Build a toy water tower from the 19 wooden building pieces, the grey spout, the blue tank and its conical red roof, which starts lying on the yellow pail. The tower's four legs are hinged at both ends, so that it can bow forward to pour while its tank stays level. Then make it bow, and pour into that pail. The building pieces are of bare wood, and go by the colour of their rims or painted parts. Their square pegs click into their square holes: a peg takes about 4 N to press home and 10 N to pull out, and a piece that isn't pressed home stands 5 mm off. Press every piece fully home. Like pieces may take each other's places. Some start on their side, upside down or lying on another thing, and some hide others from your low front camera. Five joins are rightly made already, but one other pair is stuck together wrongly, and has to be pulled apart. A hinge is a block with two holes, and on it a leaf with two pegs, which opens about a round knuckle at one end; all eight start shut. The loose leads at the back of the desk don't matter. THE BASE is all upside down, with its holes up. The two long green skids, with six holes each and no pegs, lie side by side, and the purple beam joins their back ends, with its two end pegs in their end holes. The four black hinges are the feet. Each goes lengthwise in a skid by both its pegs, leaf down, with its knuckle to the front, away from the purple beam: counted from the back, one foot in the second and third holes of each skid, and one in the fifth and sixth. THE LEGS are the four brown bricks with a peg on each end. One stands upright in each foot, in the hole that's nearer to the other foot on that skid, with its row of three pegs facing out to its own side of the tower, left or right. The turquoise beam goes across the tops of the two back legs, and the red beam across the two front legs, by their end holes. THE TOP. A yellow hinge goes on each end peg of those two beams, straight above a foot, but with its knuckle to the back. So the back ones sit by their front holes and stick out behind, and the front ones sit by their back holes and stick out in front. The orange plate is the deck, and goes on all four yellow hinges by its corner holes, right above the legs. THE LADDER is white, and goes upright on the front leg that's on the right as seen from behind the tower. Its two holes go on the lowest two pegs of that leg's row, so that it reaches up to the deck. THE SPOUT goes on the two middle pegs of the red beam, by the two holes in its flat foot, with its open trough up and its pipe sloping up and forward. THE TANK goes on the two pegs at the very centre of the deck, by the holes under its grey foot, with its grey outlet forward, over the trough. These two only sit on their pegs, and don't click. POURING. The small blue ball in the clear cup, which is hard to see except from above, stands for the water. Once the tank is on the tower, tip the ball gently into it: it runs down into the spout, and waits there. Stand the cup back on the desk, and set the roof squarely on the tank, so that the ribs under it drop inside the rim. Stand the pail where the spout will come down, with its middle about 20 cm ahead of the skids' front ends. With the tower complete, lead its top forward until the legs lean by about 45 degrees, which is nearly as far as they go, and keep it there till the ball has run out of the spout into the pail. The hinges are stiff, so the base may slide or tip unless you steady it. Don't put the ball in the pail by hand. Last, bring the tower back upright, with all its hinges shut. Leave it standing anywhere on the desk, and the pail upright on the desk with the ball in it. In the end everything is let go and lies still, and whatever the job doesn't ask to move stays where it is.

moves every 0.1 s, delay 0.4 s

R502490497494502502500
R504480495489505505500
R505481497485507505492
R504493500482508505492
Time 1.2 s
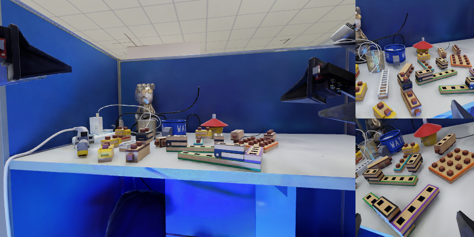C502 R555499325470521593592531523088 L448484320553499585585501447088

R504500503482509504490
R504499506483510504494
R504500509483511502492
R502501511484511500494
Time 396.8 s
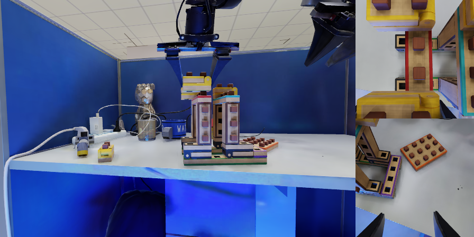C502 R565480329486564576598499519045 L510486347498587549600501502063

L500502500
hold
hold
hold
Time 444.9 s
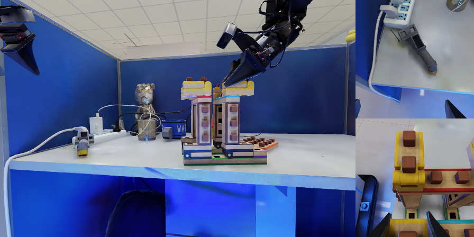C502 R526488346426567498498501600034 L414480338505565576600501493077

R494491505504500505500
R494490505504500505500
R495490505504500505500
R495491505504500505500
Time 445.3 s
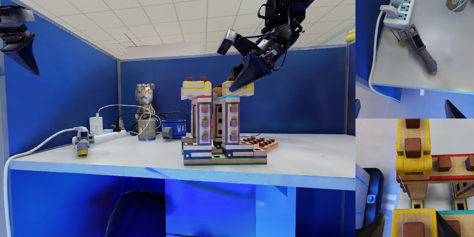C502 R527491344429570495498505600045 L414480338505565576600501493077

R494490505504500505500
R494490505504500505500
R495491505504500505500
R495490505504500505500
R495490505504500505500
R494490505504500505500
R494490505504499505500
R495490505504500505500
R495491505504500505500
R494491505504500505500
R494491504504499505500
R495491504504500505500
R495491504504500505500
R495491505504500505500
R494490505504499505500
R494490505504499505500
R495491505504500505500
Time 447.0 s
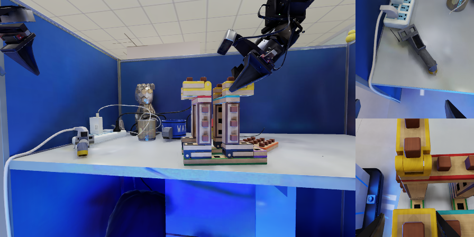C502 R527491344429570495499505600045 L414480338505565576600501493077

R495491505504500505500
R495491505504500505500
R494491505504499505500
R494491505504499505500
R495491505504500505500
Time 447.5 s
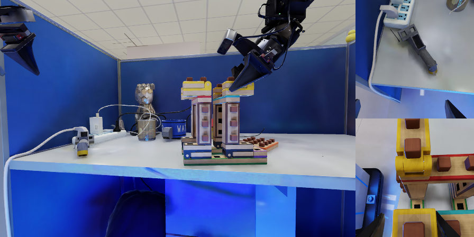C502 R527490345429570495499505600045 L414480338505565576600501493077

R501485505504500505500 L497499515502495502494
R507480505504500505500 L494498530503490503494
R506481504504499505500 L493496527503491503500
R509478504503499505500 L496502526504491503492
R514474504503499505500 L500511529504491503493
R517472504503500505500 L500516532504490503500
R518476508504503509500 L502518531506489502493
R519480514504506513500 L505519530507489502493
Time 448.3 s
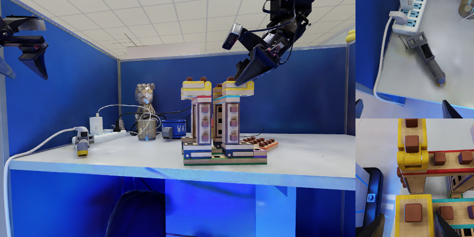C502 R531486345429570496499505600045 L413480348495563577600504502069

R519481518505508516500 L506519528507489502500
R517484519507508516500 L507519525509488501492
R515488521508509517500 L509522522510488501492
R514491522508509516500 L510522520510488501495
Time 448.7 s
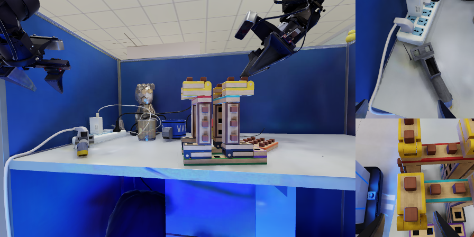C502 R541480347426568499503505600045 L416489359484560578599508514060

R516494522508509516500 L511523516511488500494
R517494521509509516500 L511523511511488499495
R515494520509509515500 L509521508510489499500
R509492516509506512500 L504511506508492499500
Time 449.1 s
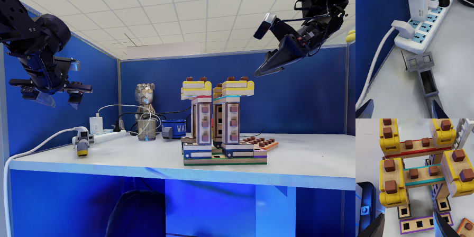C502 R549479353418557510515504599045 L420500368473553580596509526052

R504495515508505510500 L500509505507493500500
R503498514508504510500 L499510506506494500500
R503499514507504509500 L499512505505495500500
R503497513507504508500 L499508504504496500500
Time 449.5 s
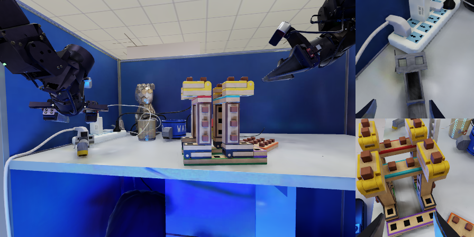C502 R556481357414546520524503597045 L425509372465545582593505537047

R502495511507503508500 L499506503504496500500
R502494511507503508500 L499506502503496500500
R501494510506503508500 L499505503503497499500
R501493510507503507500 L499504503503497500500
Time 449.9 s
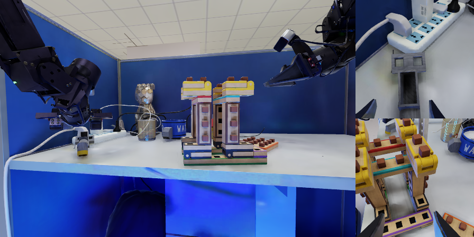C502 R558484360412542524528502596045 L425513374461540583591503542047

R502494510506503507500 L499505502503497500500
R501492509506502506500 L498503501502497500500
R500490507506501506500 L498500500
R499489506506501506500 L498498500
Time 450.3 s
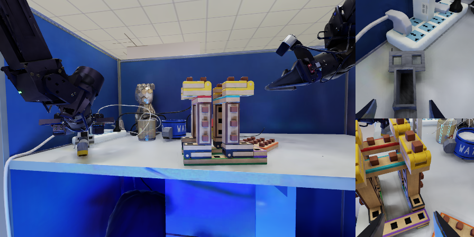C502 R559486361412539527530502596045 L425516375459539583590502544047

R499488506506501505500 L498499499
R499488506506501505500 L498499499
R498488506506501505500 L498499498
R498488506506501505500 L498499499
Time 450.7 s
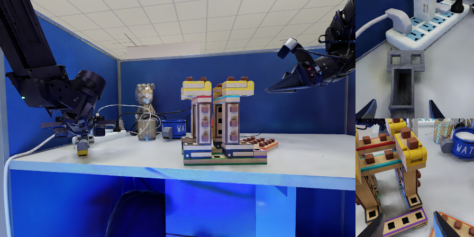C502 R559488362411537528531502595045 L426517376458537583589500545047

R499488506506501505500 L498500499
R498488505506501505500 L498500498
R498488505506501505500 L498500498
R499488506506501505500 L498500498
R499487506506501505500 L498499498
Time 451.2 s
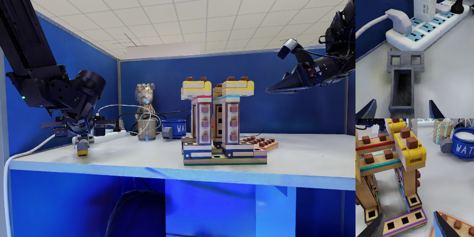C502 R559488362411537528531502595045 L426517376458537583589500546047

R498486506506501505500 L498500498
R498487506506501505500 L498500499
R499487506506501505500
R499486505506501505500
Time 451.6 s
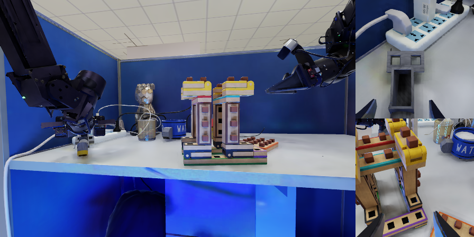C502 R559488362411537528531502595045 L425517376457537582589500546047

R498486505506501505500
R498487505506501505500
R499487506506501505500
R498486506506501505500
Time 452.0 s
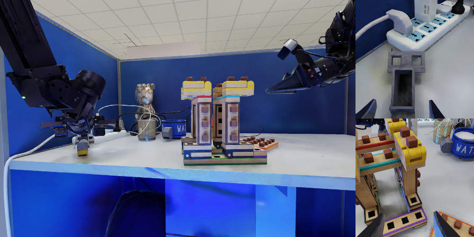C502 R559488362411537528531502595045 L425517376457537582589500546047

R498486506506501505500
R498486506506501505500
R499486506506501505500
R499486506506501505500
R499489504505500503500
R499490503505500503500
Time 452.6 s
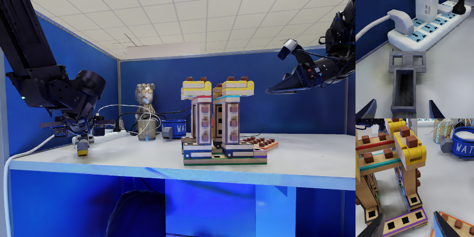C502 R559488362411537528531502595045 L425517376457537582589501546047

R499491503504500503500
R499492503504501503500
R499492503504501503500
R499492504504500503500
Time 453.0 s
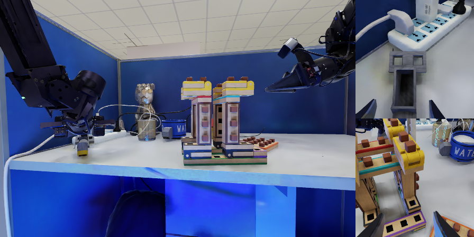C502 R559487363411535529532501595045 L425517376457537582589501546047

R499491503504500503500
R499491503504500503500
R499492503504501503500
R499493503503501503500
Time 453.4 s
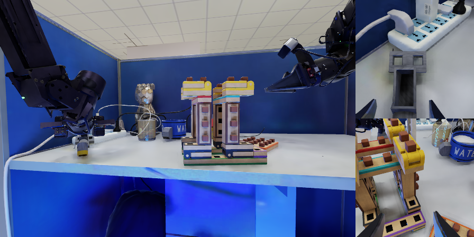C502 R559487363411535529531501595045 L425517376457537582589501546047

R499492503504500503500
R499491503504500503500
R499492503504500503500
R499493504504501503500
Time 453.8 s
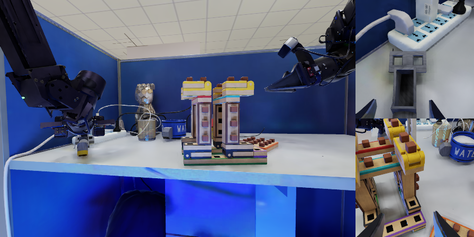C502 R559487363411535529532501595045 L425517376457537582589501546047

R499493504504501503500
R499492503504500503500
R499491503503500503500
R499491503503500503500
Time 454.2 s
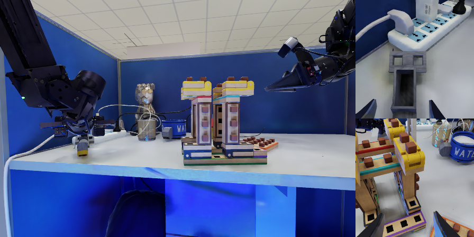C502 R559487363411535529531501595045 L425517376457537582589501546047

R499493503504501503500
R499494503504501503500
R499493503504500503500
R499491503504500503500
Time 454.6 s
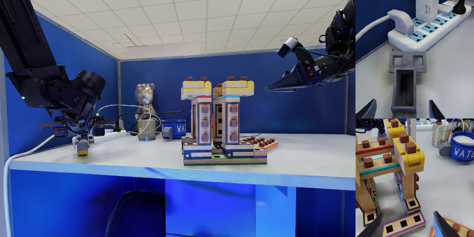C502 R559486363411535529532501595045 L425517376457537582589501546047

R499491503504500503500
R499492504503500503500
R499492504503501503500
R499493503503501503500
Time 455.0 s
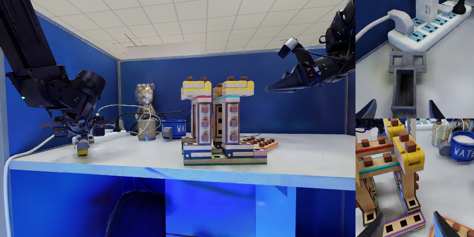C502 R559487363411535529532501595045 L425517376457537582589501546047

R499493503504500503500
R499492503504500503500
R499492503504500503500
R499492503504500503500
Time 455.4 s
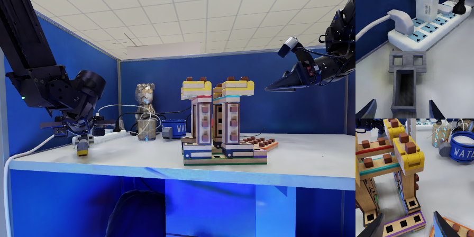C502 R559487363411535529532501595045 L425517376457537582589501546047

R499492503504501503500
R499493504504501503500
R499493504504500503500
R499491503504500503500
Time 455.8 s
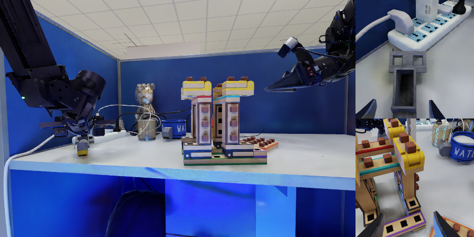C502 R559486363411535529531501595045 L425517376457537582589501546047

R499492503503500503500 L495504509
R499493503503501503500 L490508518501500501500
R499493503504501503500 L490509521
R499493503504500503500 L493508519501502501500
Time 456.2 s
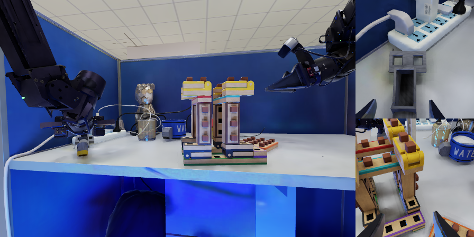C502 R559487363411535529532501595045 L425517376457537582589501546047

R499491503504500503500 L496505516
R499491503504500503500 L498505513
R499492503504501503500 L500502508
R499492504504501503500 L502501503
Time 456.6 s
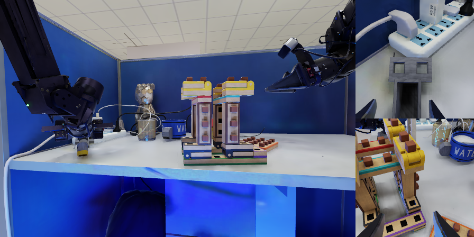C502 R559487363411535529532501595045 L420520382455536582588500548047

R499492504504500503500 L503501502500502500463
R499491503503500503500 L502501502500502500463
R499492503503500503500 L502501502500501500477
R499494503503500503500 L502502501499501501486
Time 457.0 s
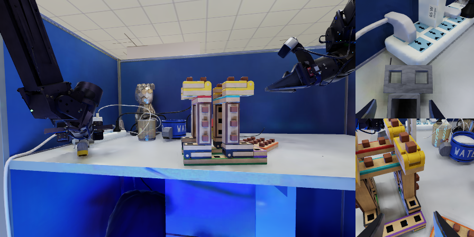C502 R559487363411535529532501595045 L420521385455535582588500548047

R499494503504500503500 L502502501499501501486
R499493503504501503500 L501501501499501501486
R499493503504501503500 L501493500
R499492504504500503500 L501485500
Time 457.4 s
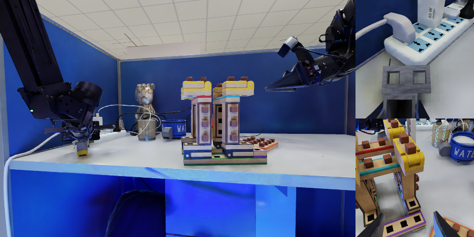C502 R559486363411535529532501595045 L420521385456535583588500547026

R499491503504500503500 L501479500
R499492503503500503500 L501477501
R499493503503501503500 L501487500
R499493503504501503500 L501495500
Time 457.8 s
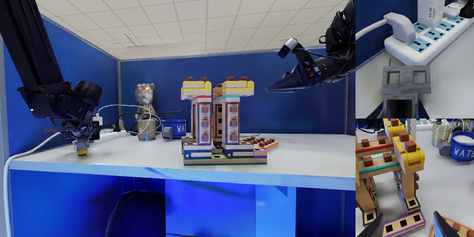C502 R559487363411535529532501595045 L420519385456535582588501547026

R499493503504500503500
R499491503504500503500
R499491503504500503500
R499492504504501503500
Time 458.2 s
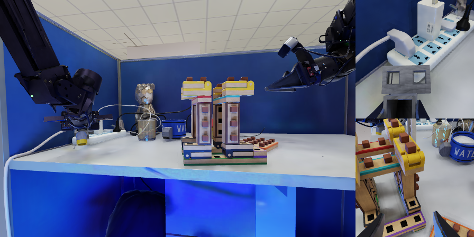C502 R559487363411535529532501595045 L420513385456535583588500547026

R499492504504501503500 L501499501
R499492503504500503500
R499492503504500503500
R499492503503500503500
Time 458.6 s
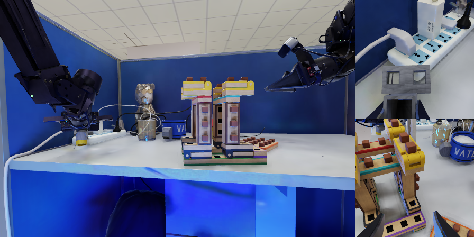C502 R559487363411535529531501595045 L420513385456535582588501547026

R499492503503500503500
R499493503503501503500
R499493503504501503500
R499493503504500503500
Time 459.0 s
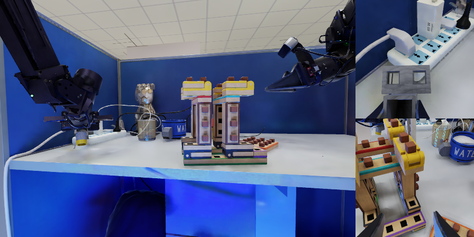C502 R559486363411535529532501595045 L420513385456535582588501547026

R499491503504500503500
R499491503504500503500
R499493504504501503500
R499493504504501503500
